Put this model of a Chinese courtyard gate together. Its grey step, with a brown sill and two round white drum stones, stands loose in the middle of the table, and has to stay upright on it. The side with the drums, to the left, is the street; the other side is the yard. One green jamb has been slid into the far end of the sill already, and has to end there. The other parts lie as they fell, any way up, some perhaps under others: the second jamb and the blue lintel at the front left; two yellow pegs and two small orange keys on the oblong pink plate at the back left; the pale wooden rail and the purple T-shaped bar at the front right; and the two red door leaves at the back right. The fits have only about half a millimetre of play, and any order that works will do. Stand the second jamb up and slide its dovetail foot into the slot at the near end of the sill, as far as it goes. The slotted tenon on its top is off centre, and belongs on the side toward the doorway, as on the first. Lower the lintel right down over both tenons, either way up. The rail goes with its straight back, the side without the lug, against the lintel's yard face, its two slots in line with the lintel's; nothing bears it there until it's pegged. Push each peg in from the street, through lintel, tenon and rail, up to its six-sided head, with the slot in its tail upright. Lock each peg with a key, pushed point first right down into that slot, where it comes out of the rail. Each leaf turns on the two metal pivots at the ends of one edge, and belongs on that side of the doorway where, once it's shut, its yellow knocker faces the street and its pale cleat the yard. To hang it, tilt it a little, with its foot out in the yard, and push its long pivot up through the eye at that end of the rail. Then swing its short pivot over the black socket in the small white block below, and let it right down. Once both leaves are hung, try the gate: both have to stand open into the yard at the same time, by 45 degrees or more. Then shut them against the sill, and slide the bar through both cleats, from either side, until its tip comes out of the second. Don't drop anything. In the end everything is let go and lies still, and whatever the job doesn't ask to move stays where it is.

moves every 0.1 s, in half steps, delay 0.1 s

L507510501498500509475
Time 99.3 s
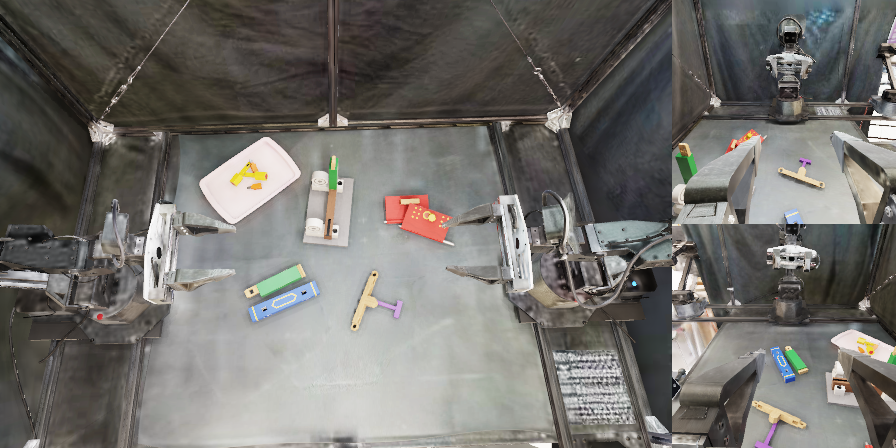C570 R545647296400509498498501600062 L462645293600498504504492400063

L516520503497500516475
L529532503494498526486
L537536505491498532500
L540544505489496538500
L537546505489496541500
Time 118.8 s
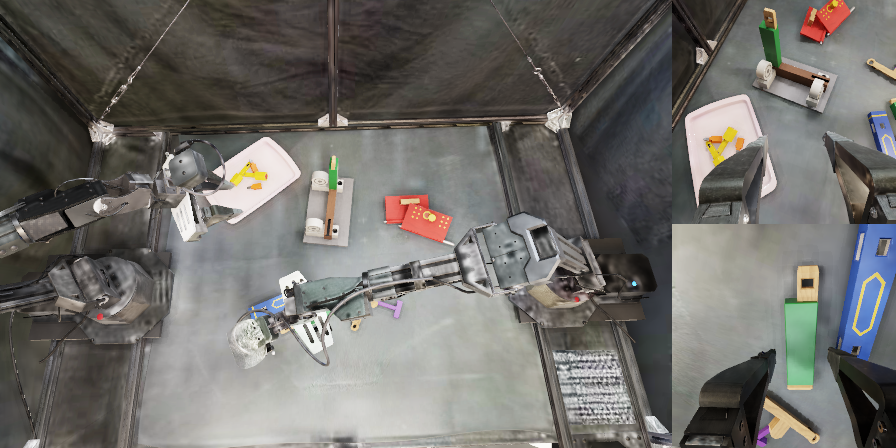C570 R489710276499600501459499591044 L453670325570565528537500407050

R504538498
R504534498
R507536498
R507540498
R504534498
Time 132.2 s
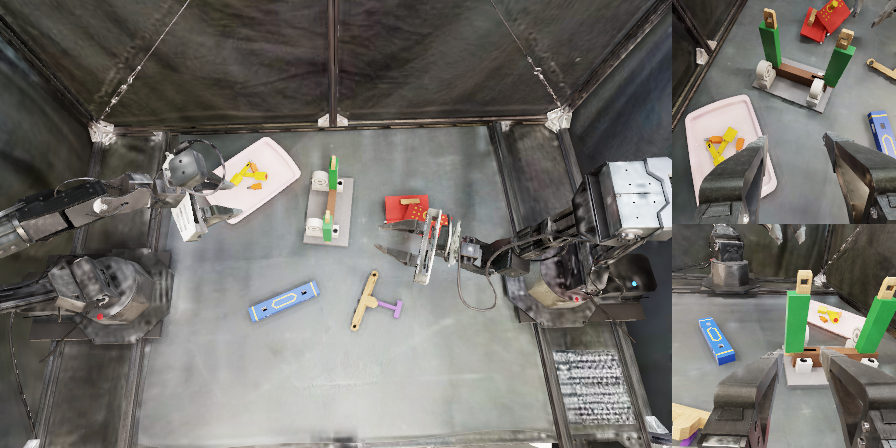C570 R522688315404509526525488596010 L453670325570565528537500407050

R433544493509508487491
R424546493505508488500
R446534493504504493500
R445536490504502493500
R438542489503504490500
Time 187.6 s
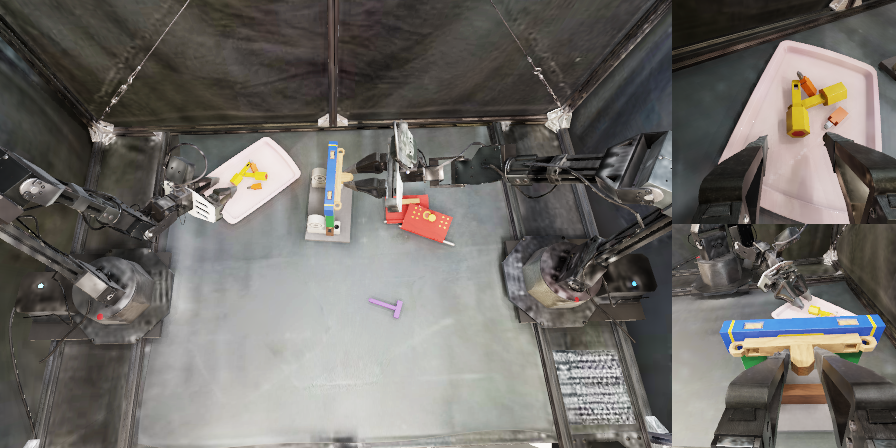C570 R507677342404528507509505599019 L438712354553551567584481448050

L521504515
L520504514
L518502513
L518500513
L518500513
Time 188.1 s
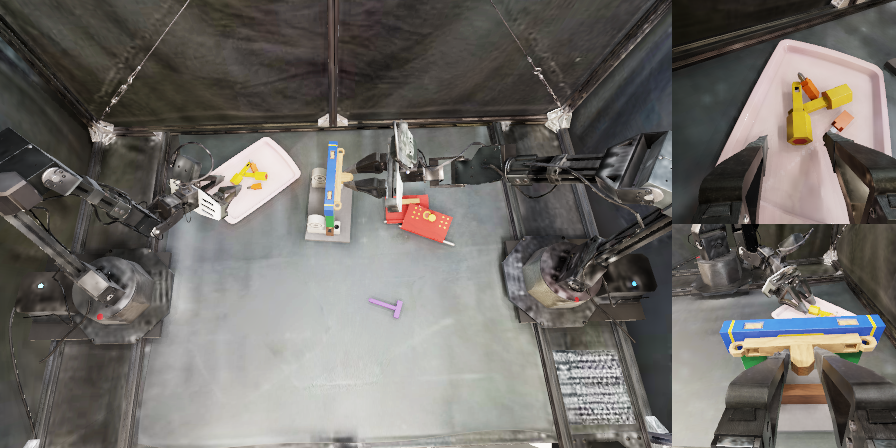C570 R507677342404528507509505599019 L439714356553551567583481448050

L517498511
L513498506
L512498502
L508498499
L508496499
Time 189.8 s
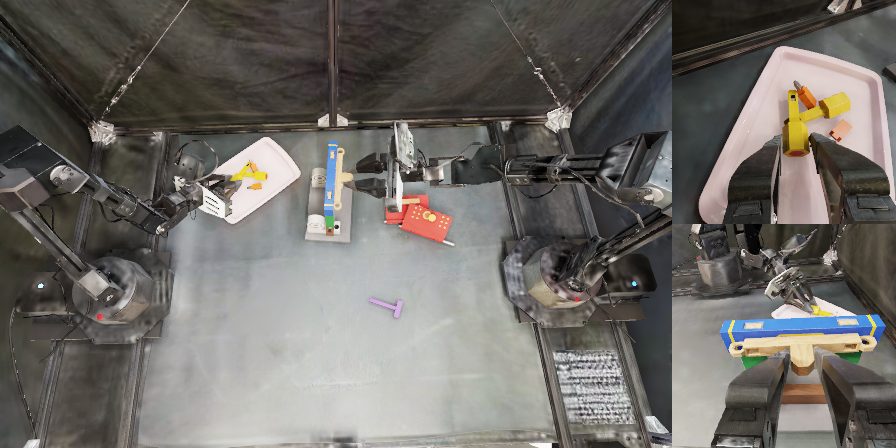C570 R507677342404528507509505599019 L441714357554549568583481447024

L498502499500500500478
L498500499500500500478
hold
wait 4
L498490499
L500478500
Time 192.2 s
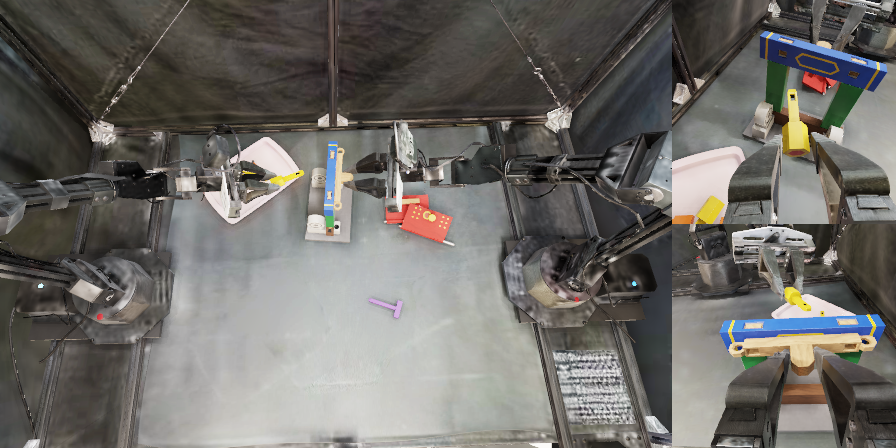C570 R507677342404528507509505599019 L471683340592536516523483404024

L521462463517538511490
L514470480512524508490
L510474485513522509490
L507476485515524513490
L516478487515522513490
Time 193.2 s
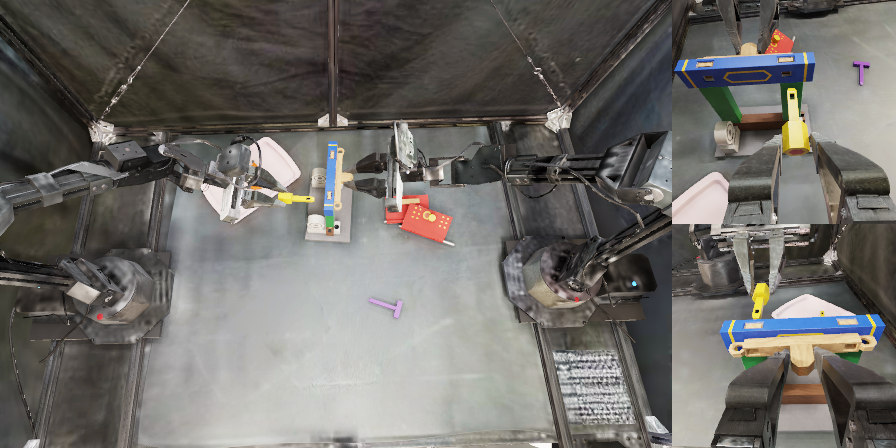C570 R507677342404528507509505599019 L475680331585552493493498400024

L525494508
L521490510
L515488510
L512488510
L512486510
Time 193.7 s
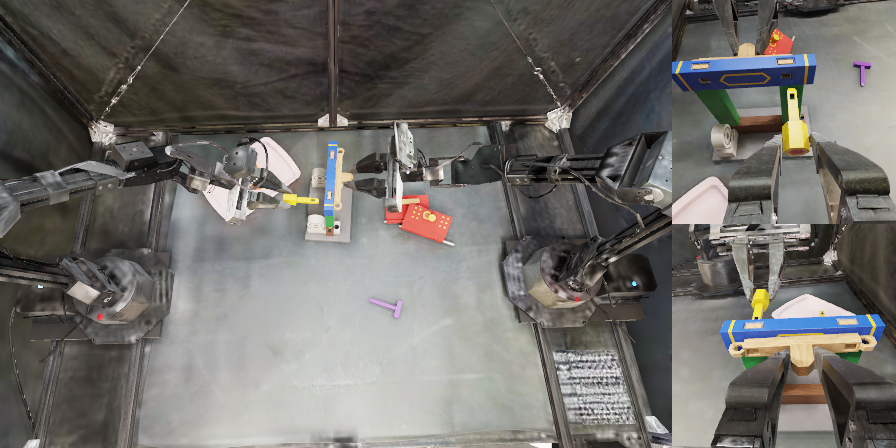C570 R507677342404528507509505599019 L477681331585552493493498400024

L512486510
L512486510
L508490506
L505494504
L503498503
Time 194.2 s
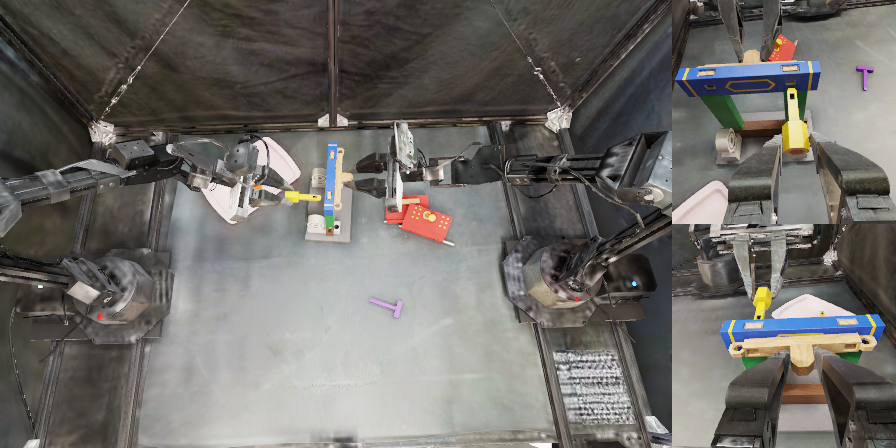C570 R507677342404528507509505599019 L478679332586550494494498400024

hold
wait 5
L503500500
L504500498502502501490
L507500498
L507500498
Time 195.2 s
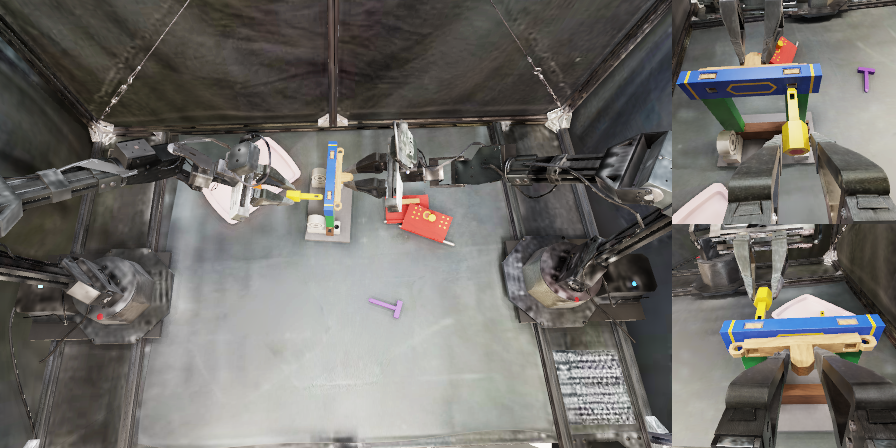C570 R507677342404528507509505599019 L479679332586551494494499400024

L507502498
L507502498
L506502500
L506500500
L507500498
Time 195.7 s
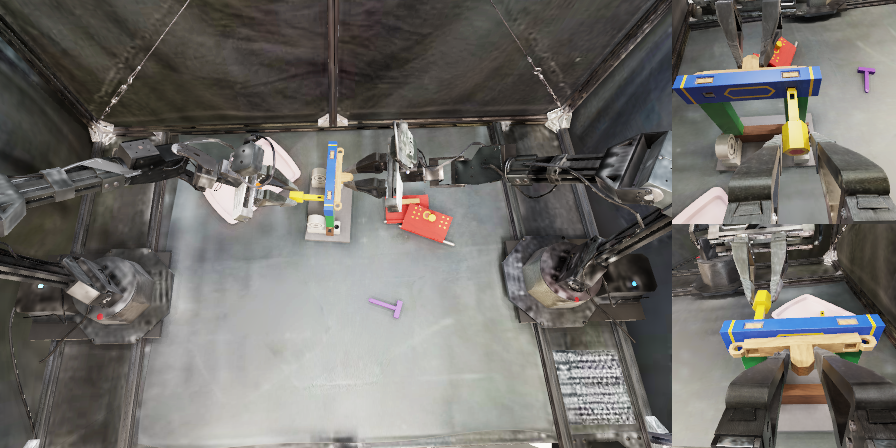C570 R507677342404528507509505599019 L481680332586551494493499400024

L507500498
L508500499
L504500501
L506500500
L503500500
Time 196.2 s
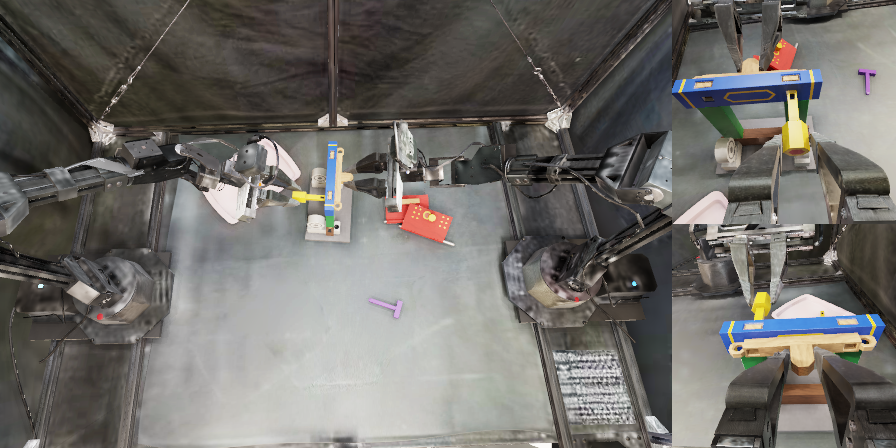C570 R507677342404528507509505599019 L482679332586551494493499400024

hold
hold
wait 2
L501502498500500500507
L506502500
L511500496
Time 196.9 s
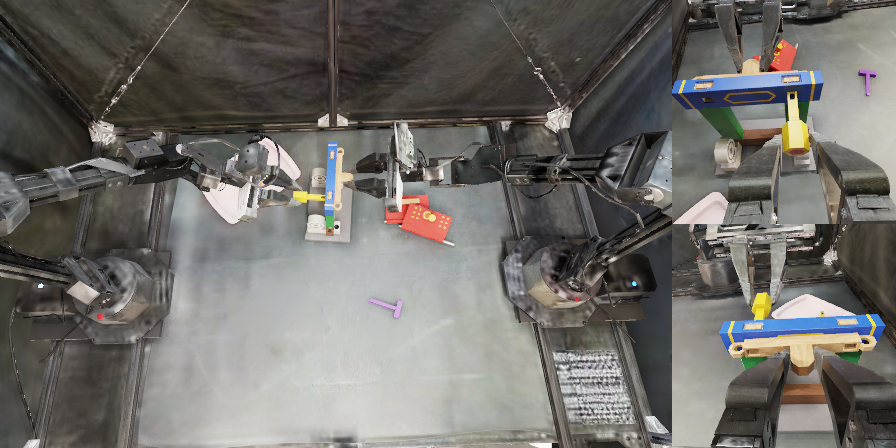C570 R507677342404528507509505599019 L482679332586551494494499400024

L515500497
L513498498
L514498496
L515500497
L514498496
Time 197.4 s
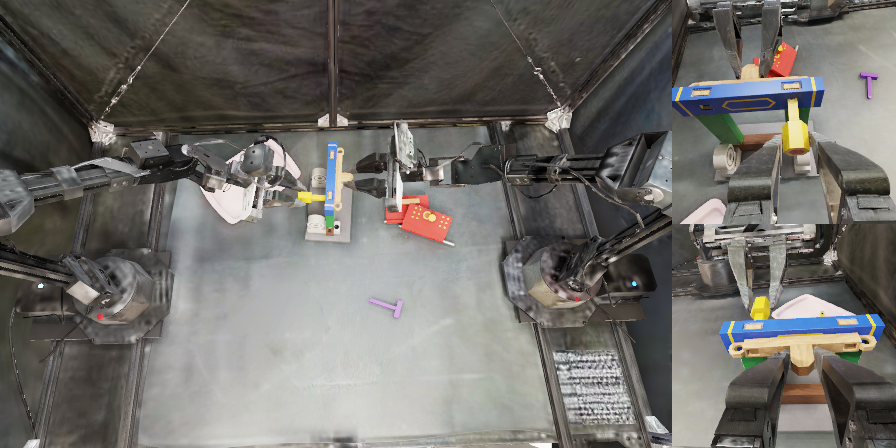C570 R507677342404528507509505599019 L486680332586551494494499400024

L514498496
L515498494
L515500494
L516498493
L518498494
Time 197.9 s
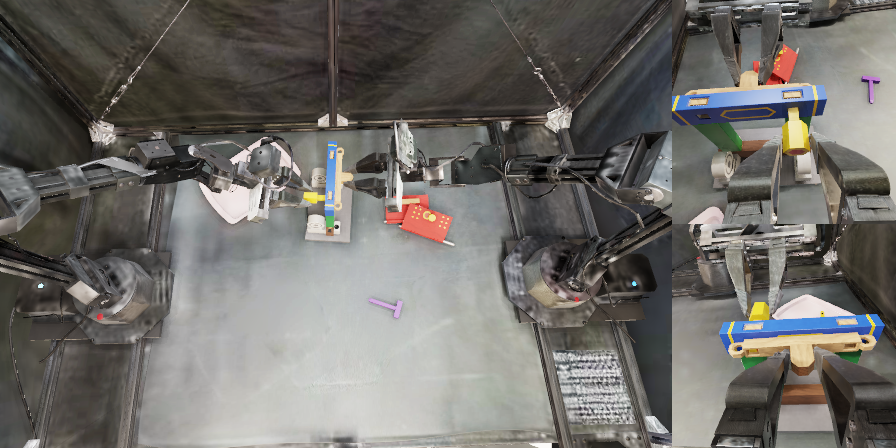C570 R507677342404528507509505599019 L488679331586551494494499400024

L515498494
L515500494
L516500493
L514498493
L514498493
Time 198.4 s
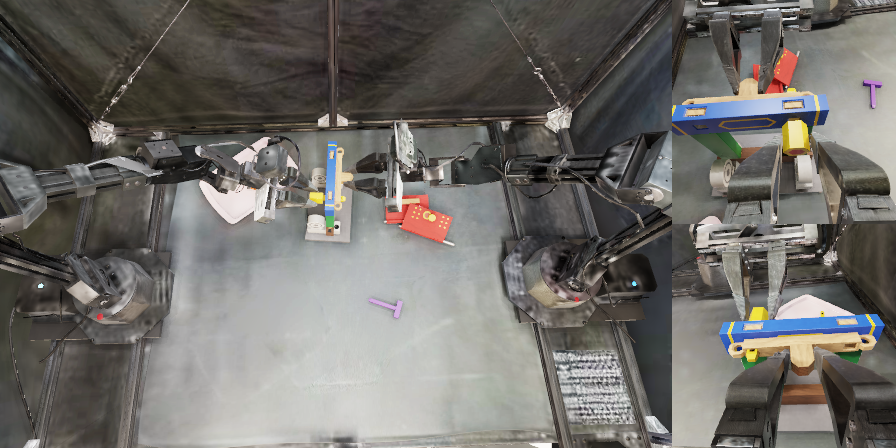C570 R507677342404528507509505599019 L491679331586551494494499400024

L512498495
L508500494
L505498494
L504498493
L504498495
L504498495
L504498495
L504498495
L504498495
L503500497
L500500500
L500500500500500500515
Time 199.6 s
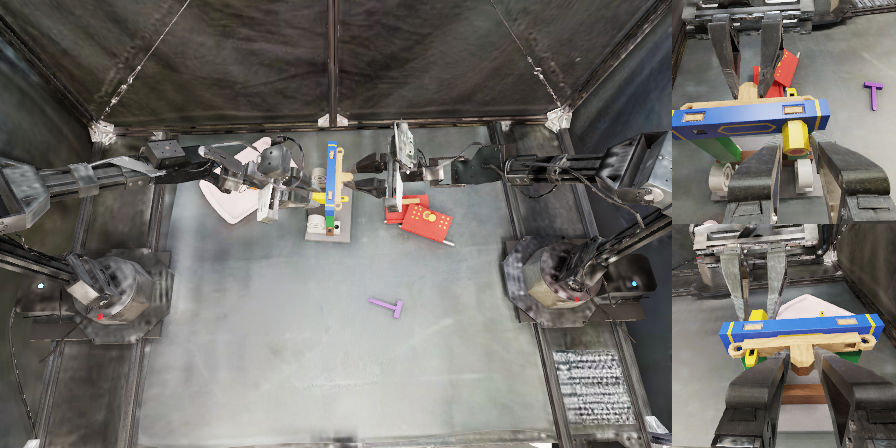C570 R507677342404528507509505599019 L492679331586551494494499400024

L501500498500500500515
L501498498500500500510
hold
hold
hold
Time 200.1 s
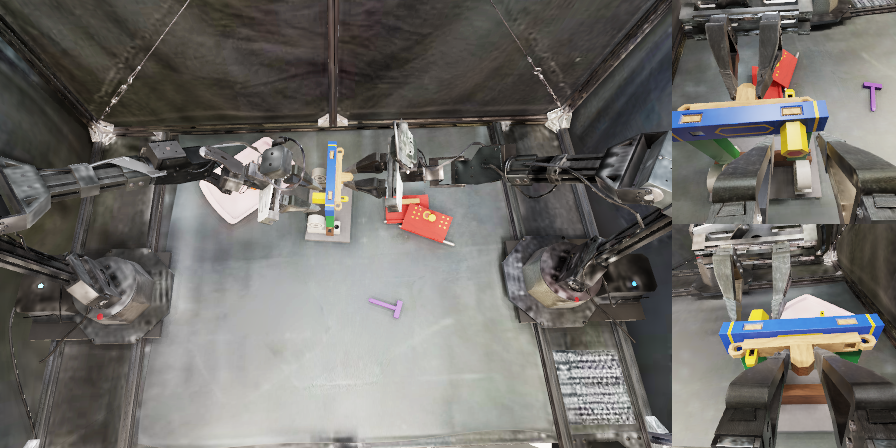C570 R507677342404528507509505599019 L492680331586551494494499400038

hold
L489494504
L479488506
L464476506502502501500
L448470506502504501500
L439478498502512510500
L434488491501518517500
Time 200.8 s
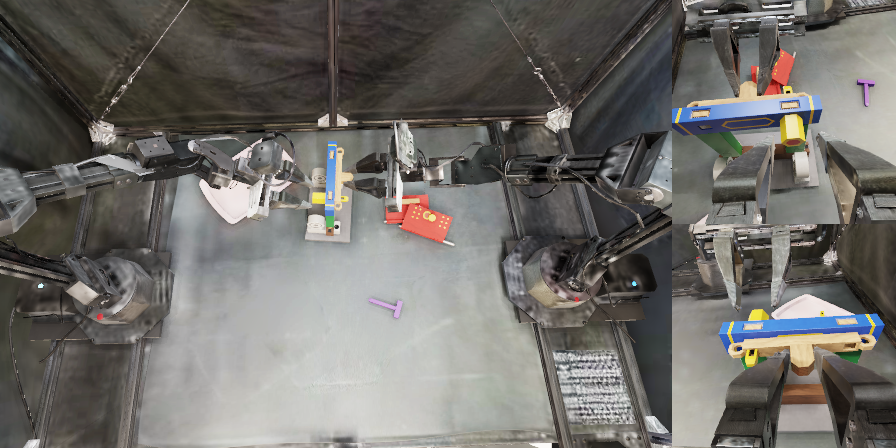C570 R507677342404528507509505599019 L486675331584553491490499401038

L431500491504522527500
L430504499505522531500
L426510510506518536495
L424514519506514539495
L431524538508508541500
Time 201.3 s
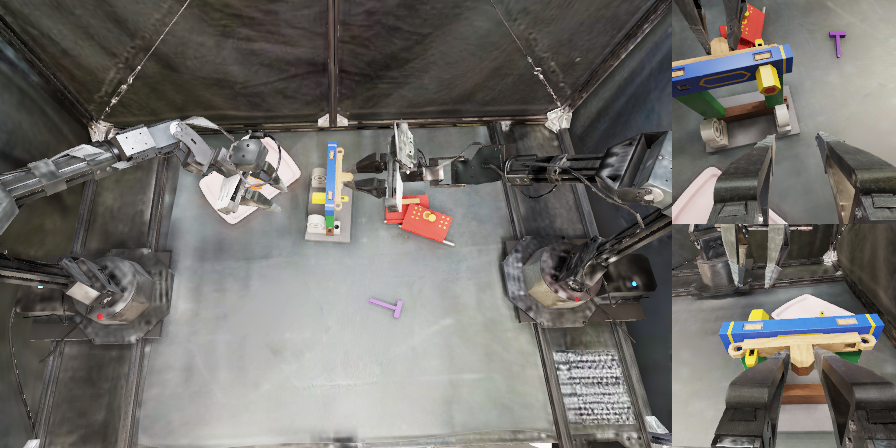C570 R507677342404528507509505599019 L470677330566572479476495403034

L440530552509504542500
L456542565508502541500
L466548571506500539500
L475542563505498531500
L475540563505498528500
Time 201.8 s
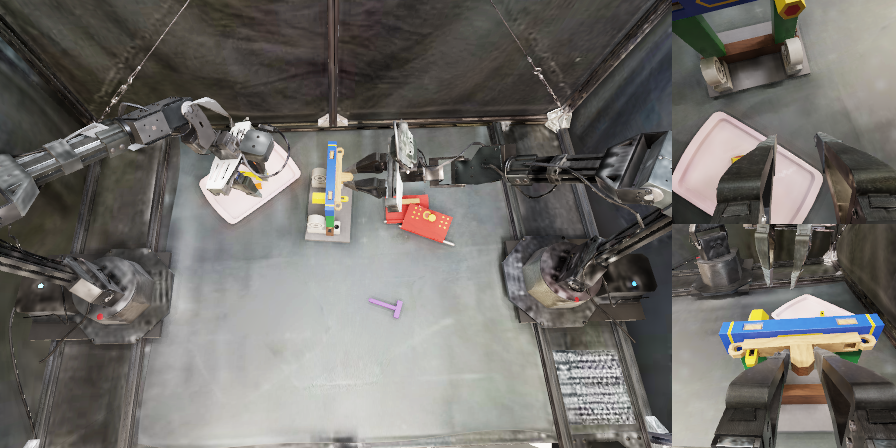C570 R507677342404528507509505599019 L462684342541589482475492403034

L474542567507498529500
L474538565506498526500
L475534560506498524500
L478530554506496521500
L477526549506496518500
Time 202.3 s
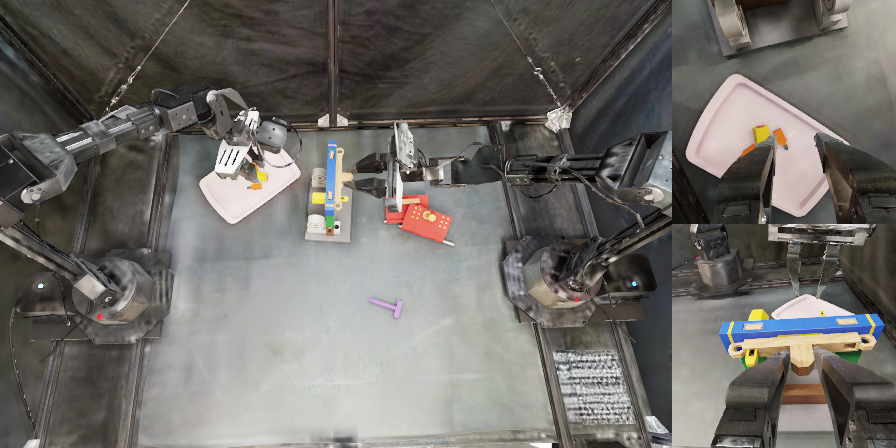C570 R507677342404528507509505599019 L458691354523596486478491403034

L478522542504496517500
L483516533505496512500
L484512528504496511500
L486510525504498508500
L489508522502498507500
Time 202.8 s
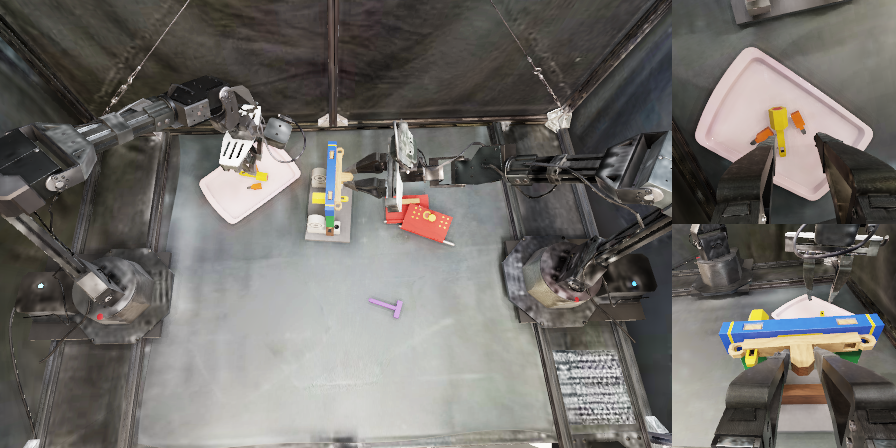C570 R507677342404528507509505599019 L455695360514598489479492402034

L488508521503498505500
L488506521503498505500
L488506521503496505500
L489504517502496504500
L491500513
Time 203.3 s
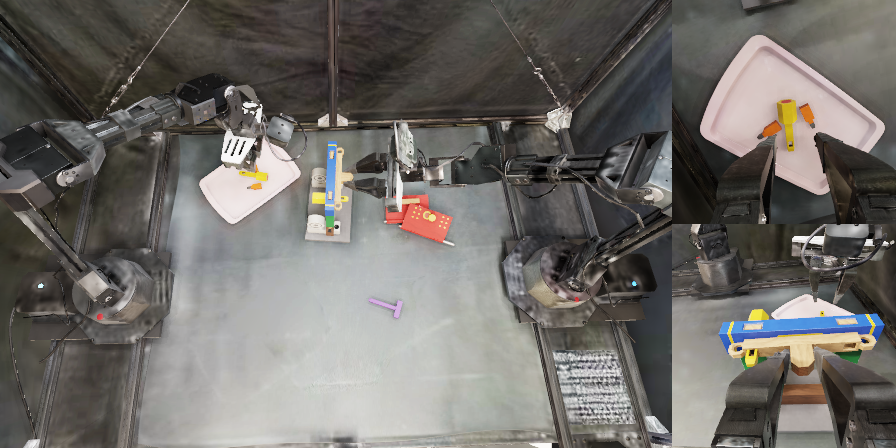C570 R507677342404528507509505599019 L454697363510599490480492402034

L492500509
L494498508
L494498508
L494498508
L495498506
L497498503
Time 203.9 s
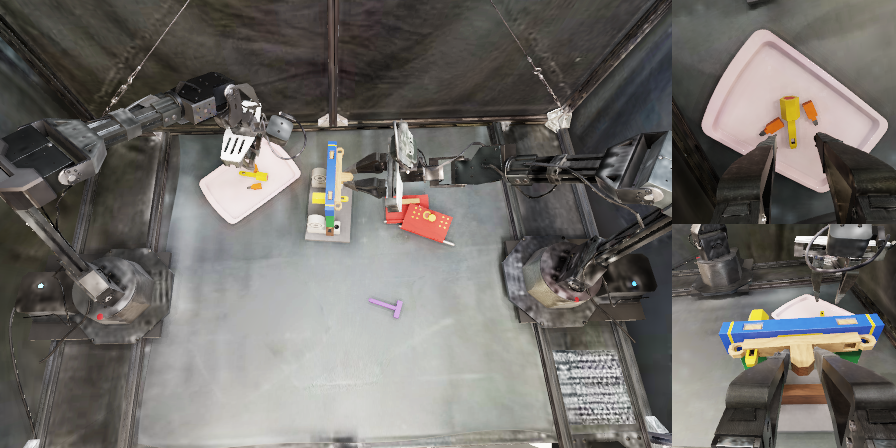C570 R507677342404528507509505599019 L453697364509599490481492402034

hold
hold
L506514500501500496500
L511528499502498491500
L514548493503496487500
L512558489502496486500
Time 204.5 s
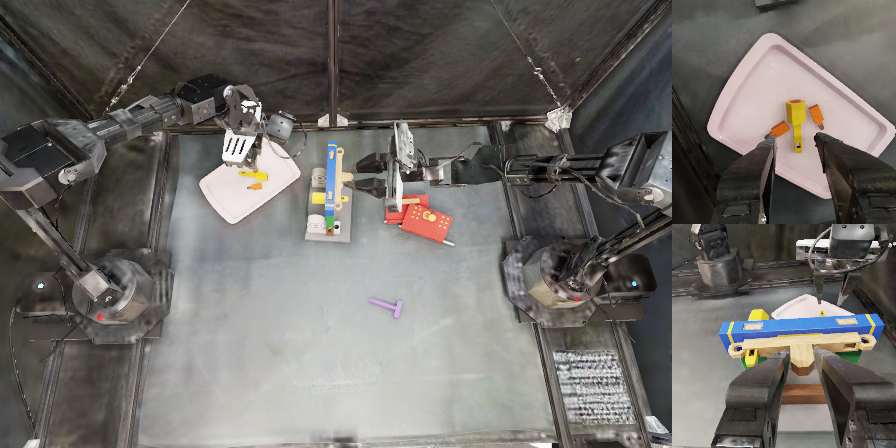C570 R507677342404528507509505599019 L455700364515599493482496402034

L511554491500496487500
L508548491499496492500
L506542490498498493500
L503536487
L502530488498500496500
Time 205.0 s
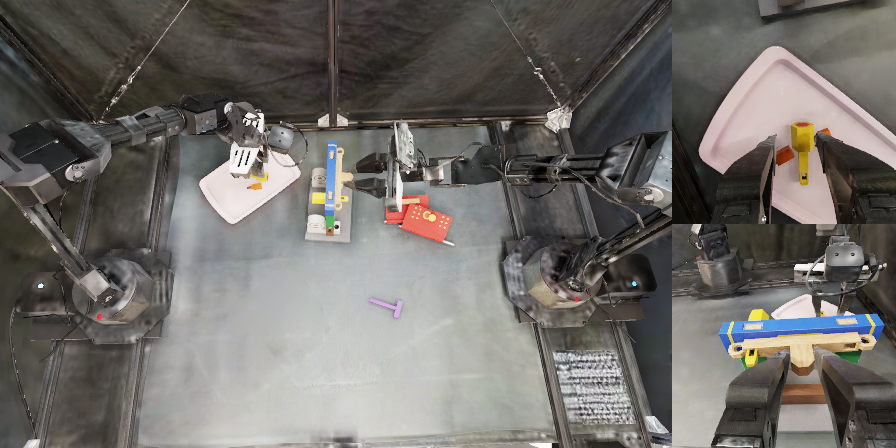C570 R507677342404528507509505599019 L458708364522597495484499401034

L499524489
L499524489
L499524489
L499522489
L498518487
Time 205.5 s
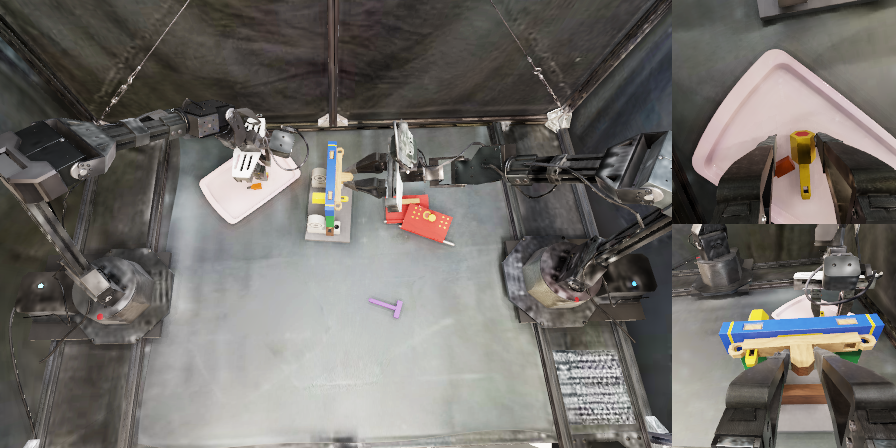C570 R507677342404528507509505599019 L459711364524597496485500401034

L499516486
L497514485
L499512483
L497510482
L499510483
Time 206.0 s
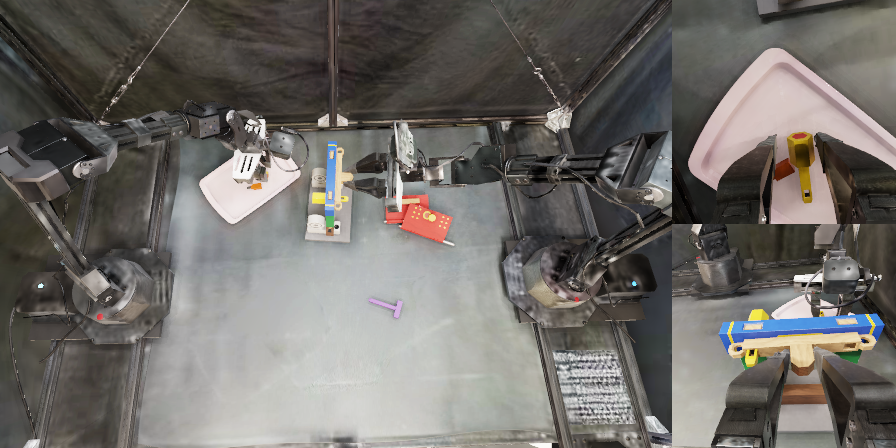C570 R507677342404528507509505599019 L458712364524597496485499401034

L499508486
L499508486
L499508486
L499506489
L501502493
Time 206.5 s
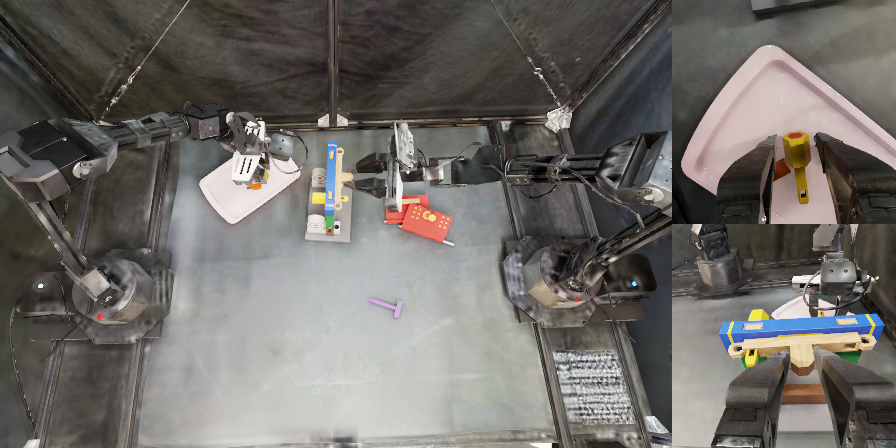C570 R507677342404528507509505599019 L458713362523597495485498401034

L503502497
hold
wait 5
L500500503503488500500
L499502507506478500500
L499500504504484501500
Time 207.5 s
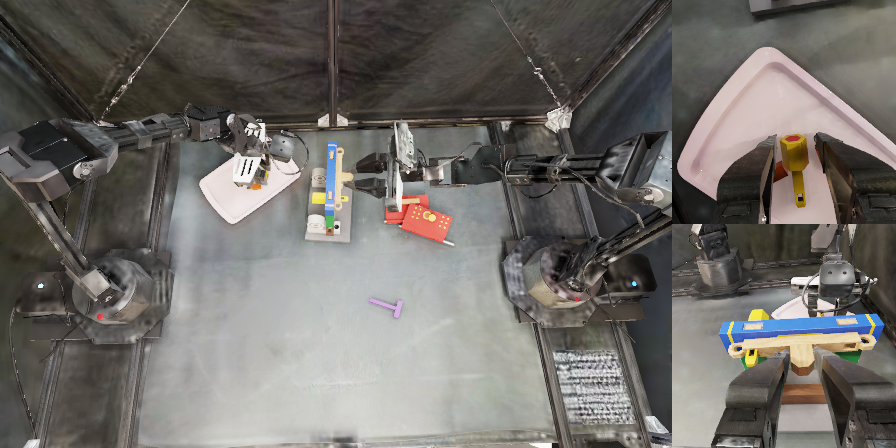C570 R507677342404528507509505599019 L458714362524597497491499400034

L500494506504492501500
L500494503
L500494503
L499496502
L499496502
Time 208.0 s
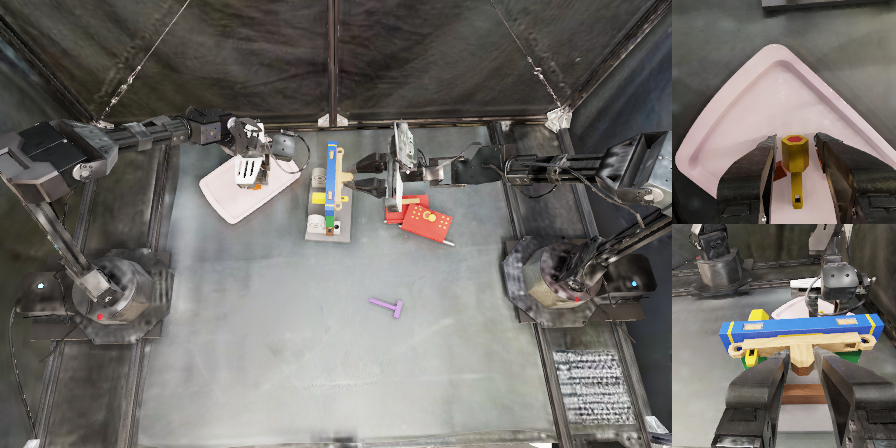C570 R507677342404528507509505599019 L458714362523597499494500400034

L500496500
L500496503
L502496501
L500496500
L500496500501500498467
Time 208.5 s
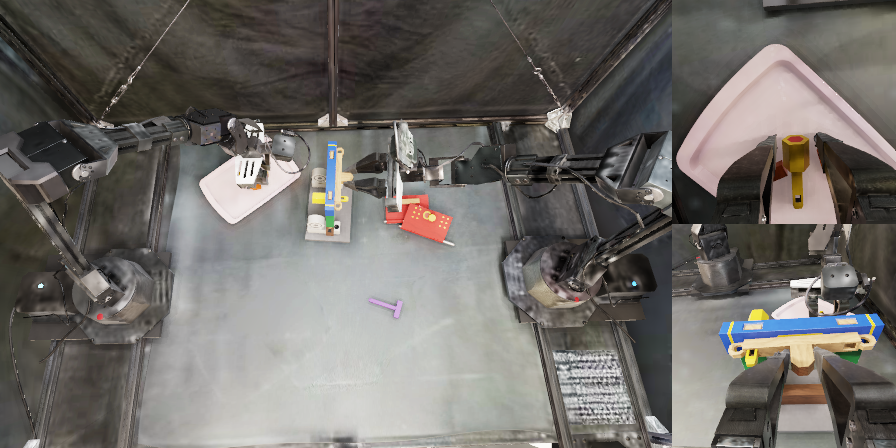C570 R507677342404528507509505599019 L458714362523597499494501400034

L500498500498500499467
L500498500498500499479
L502498501500500500479
L500498503501502498479
hold
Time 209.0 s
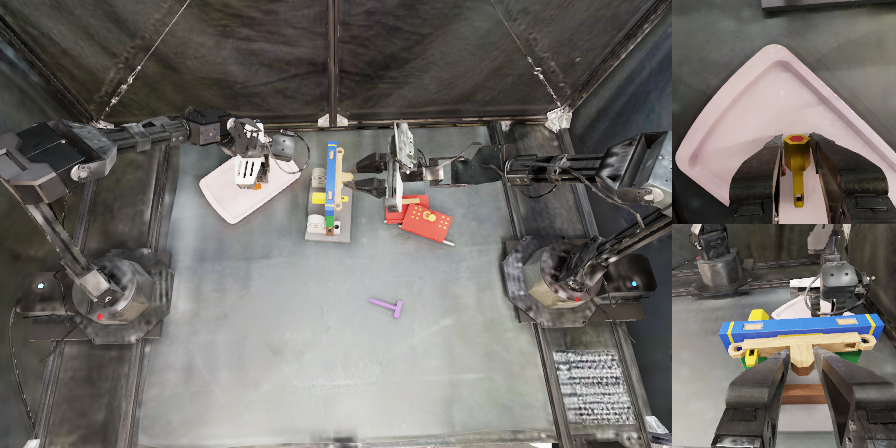C570 R507677342404528507509505599019 L458714362523597499494500400022

hold
hold
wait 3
L500488500
L502474501
L512454508503496497490
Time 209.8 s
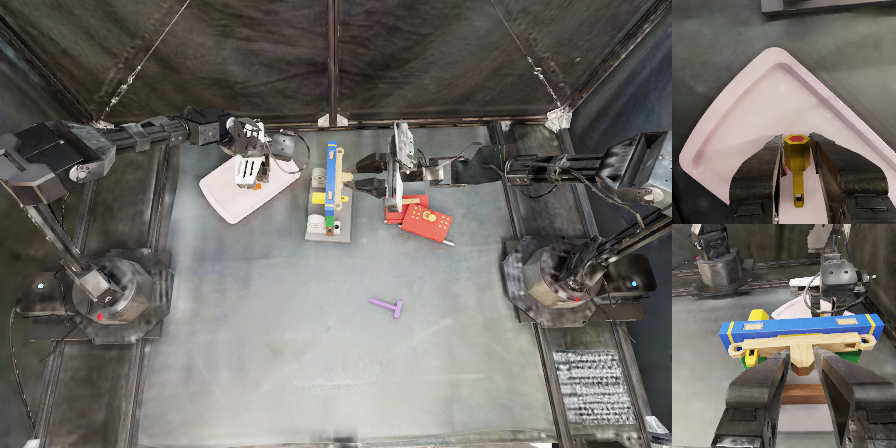C570 R507677342404528507509505599019 L458712362524597499493501400022

L525436516508494491490
L552426531514490480490
L573424538518488473490
L587422543520484467490
L593418542521484463490
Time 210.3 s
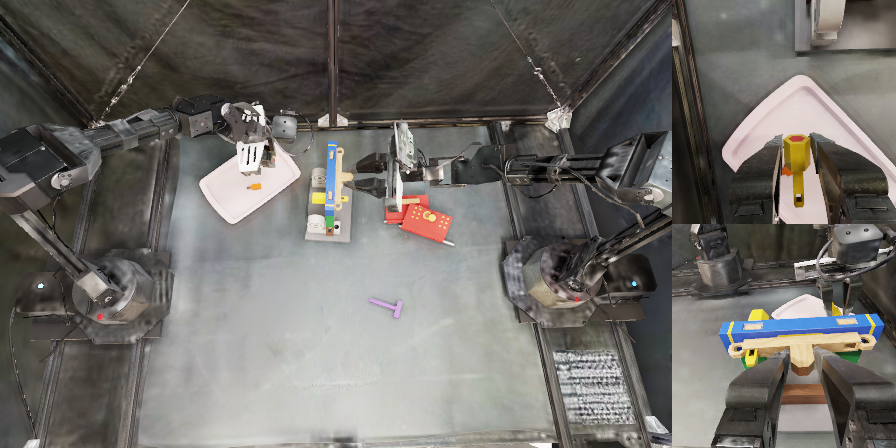C570 R507677342404528507509505599019 L467699368536593510502510401022

L593412542521484460490
L591406541521482460490
L585400538519480459490
L582394533519482459490
L577388533516482459490
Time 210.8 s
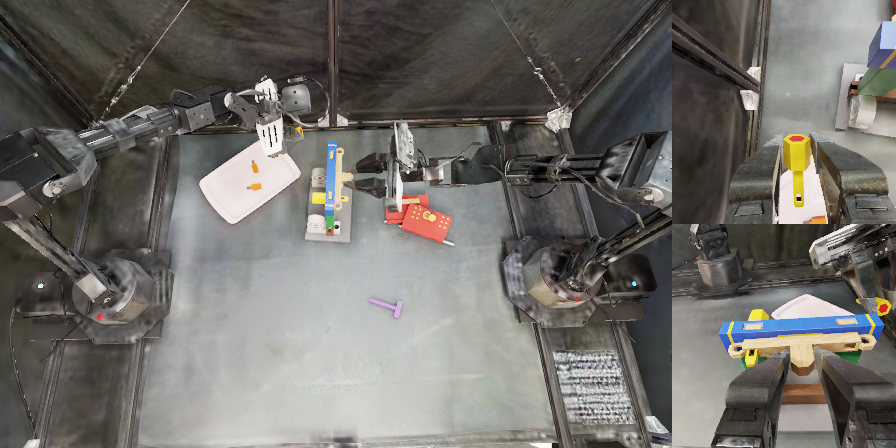C570 R507677342404528507509505599019 L484682376558576529521521405022

L572382530516482459490
L566380527515482458490
L562374523516482456490
L553372521515482455490
L548368520513482456490
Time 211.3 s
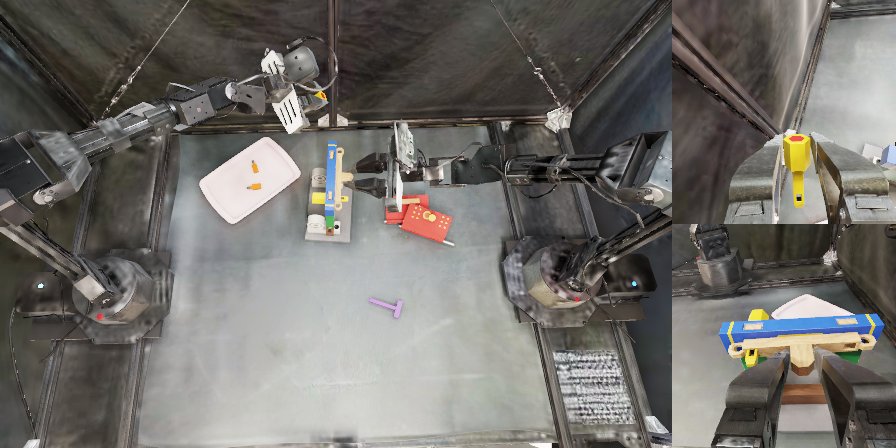C570 R507677342404528507509505599019 L496660382571553546541522411022

L542368515512484455490
L537366513512484455490
L529364509510484454490
L523364507510484454490
L516364503509484455490
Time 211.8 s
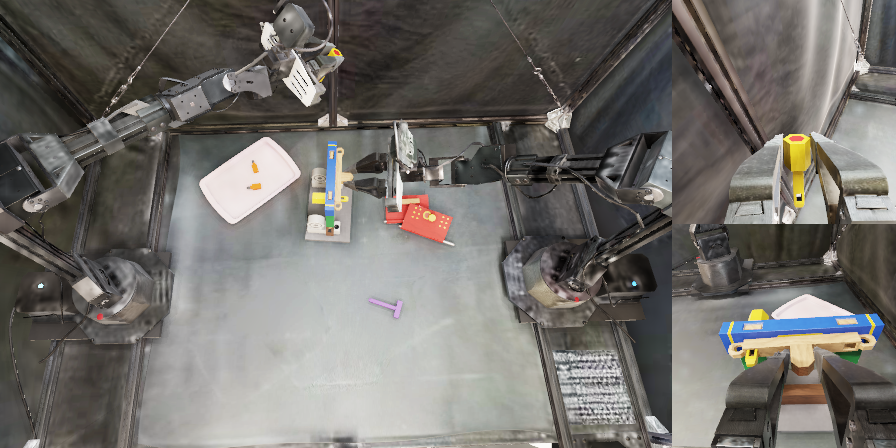C570 R507677342404528507509505599019 L503636386577525559558512419022

L509364502508484454490
L501366498506484455490
L497368497505482454490
L490370494503484453490
L485374493500484453490
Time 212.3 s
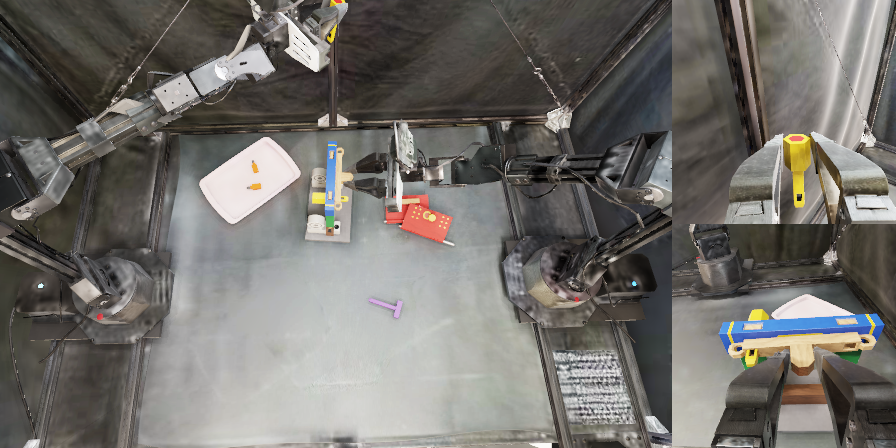C570 R507677342404528507509505599019 L503611387572498569569494428022

L478378492502486454490
L473382488502486454490
L468388486500486453490
L465392486499486455490
L460402485498488456490
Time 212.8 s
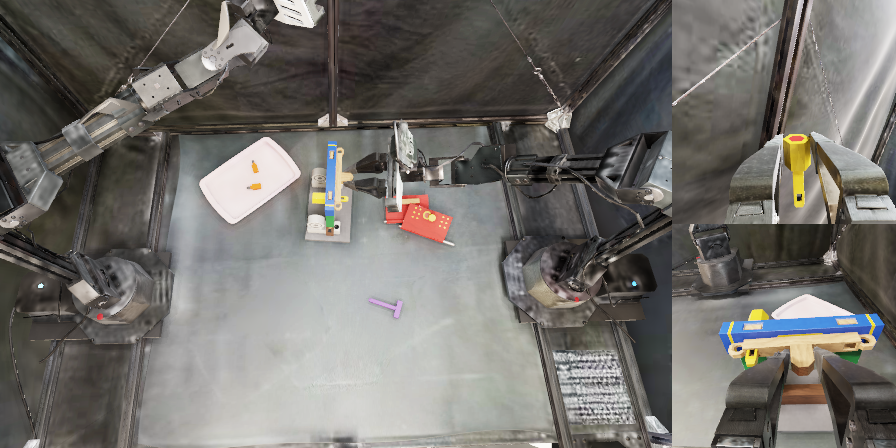C570 R507677342404528507509505599019 L496587386557475579571466438022

L456408487498488456490
L457426492494486458490
L456440497491486458490
L459458499487486460490
L459468502485486461490
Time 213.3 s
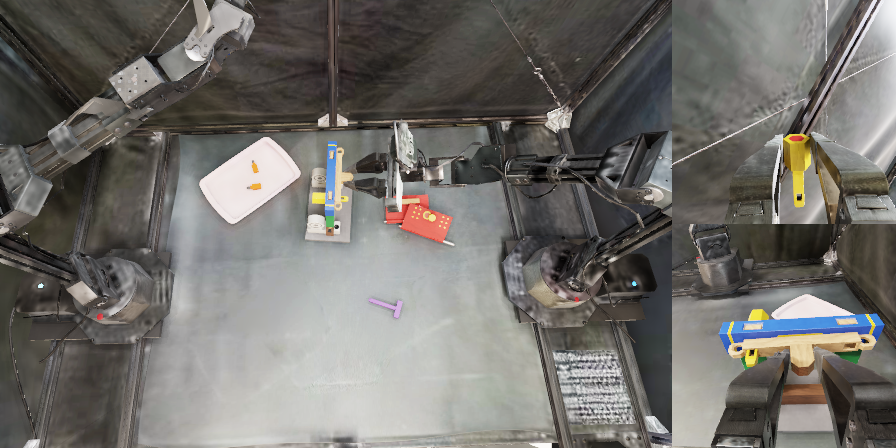C570 R507677342404528507509505599019 L487576386539468586563442449022

L459476502483486462490
L459482502483486462490
L460490500481486463490
L460496500480486465490
L463502497480486465490
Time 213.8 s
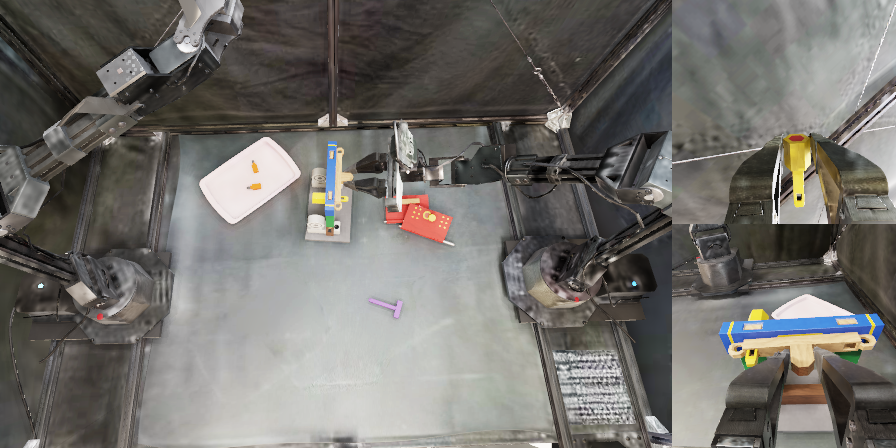C570 R507677342404528507509505599019 L476574388519474595548418468022

L464506496479486466490
L467512493477486468490
L469516490476486466490
L472522487475486468490
L475526484475486471490
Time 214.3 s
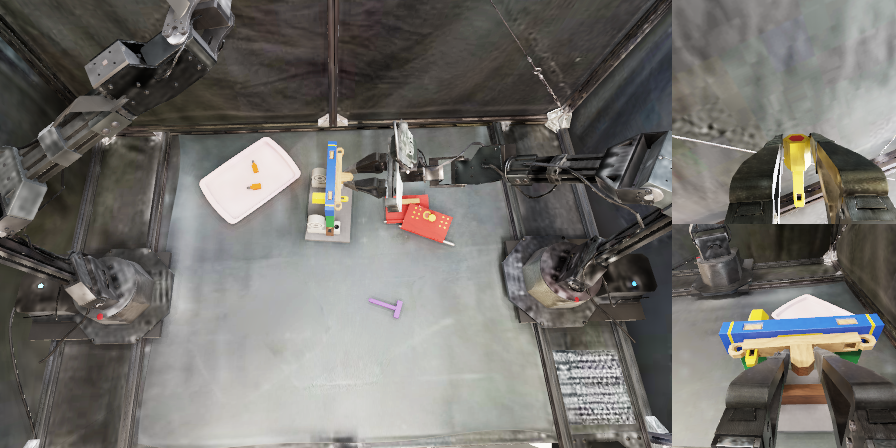C570 R507677342404528507509505599019 L467577387502491600527404491022

L483542486471488475490
L492554488468490478490
L505566497469492487490
L517576501471494494490
L526580506474496499490
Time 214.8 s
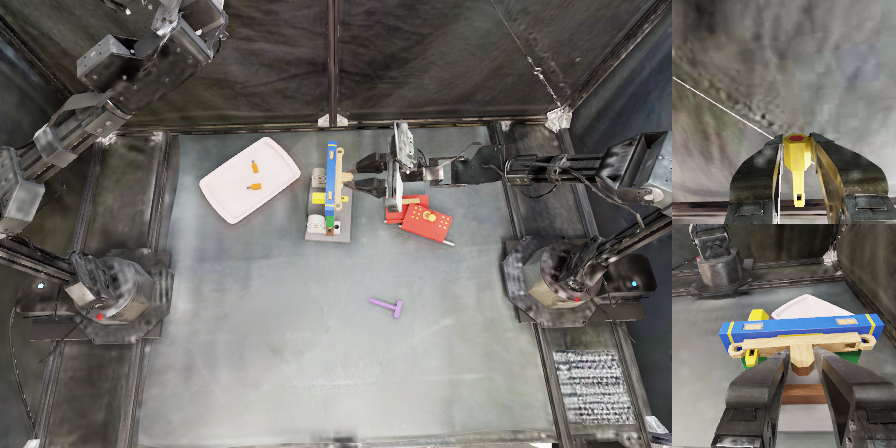C570 R507677342404528507509505599019 L463589386494516598511402517022

L528584508475498502490
L528586508473498504490
L528592508472498505490
L518564510482498506490
L516566509482498506490
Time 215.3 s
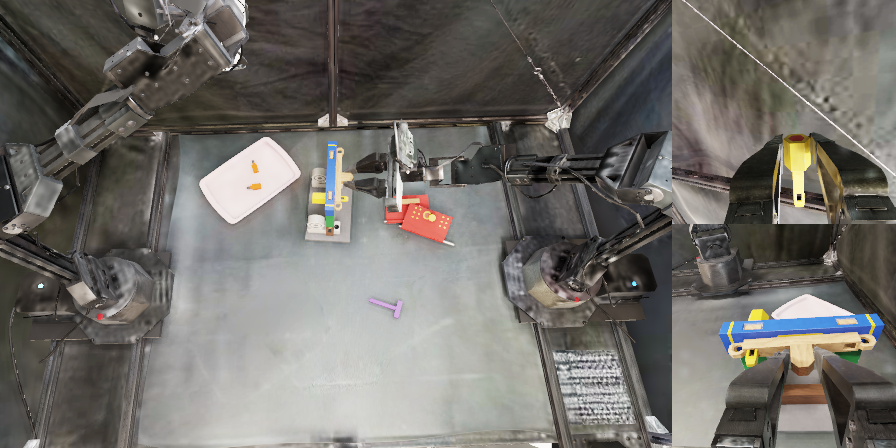C570 R507677342404528507509505599019 L467604385493536593508407537022

L517578504478496507490
L519592503472496508490
L520596498471496509490
L515596497469498508490
L515592494472498508490
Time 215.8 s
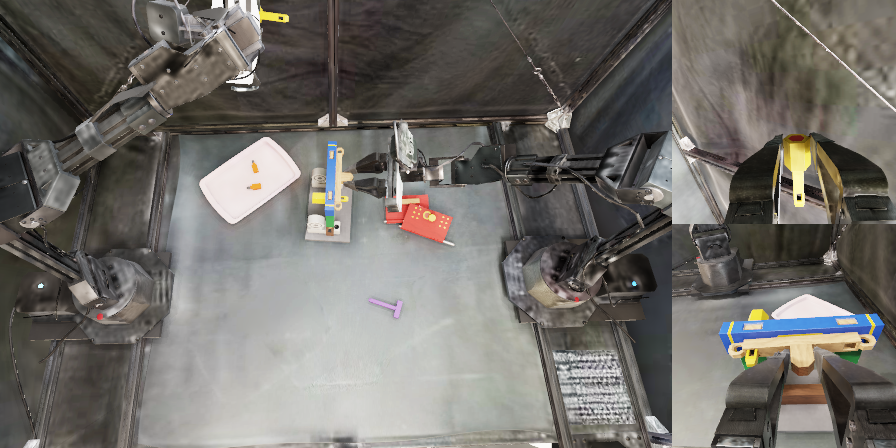C570 R507677342404528507509505599019 L470620384491555583508417555022

L512592492472496508490
L513594488469496508490
L513590488471496507490
L510588485469496508490
L507590480468496510490
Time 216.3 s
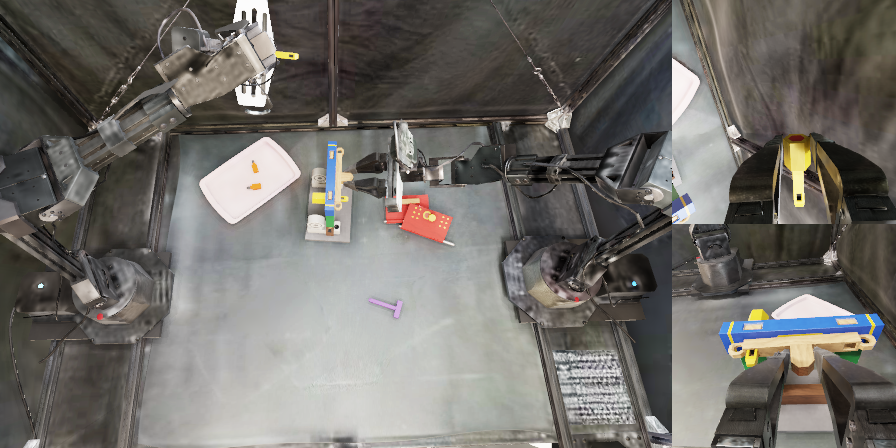C570 R507677342404528507509505599019 L472637380488572568507432573022

L506580481472496508490
L508580475471498507490
L506584471468496507490
L505576475471496509490
L503576471469496508490
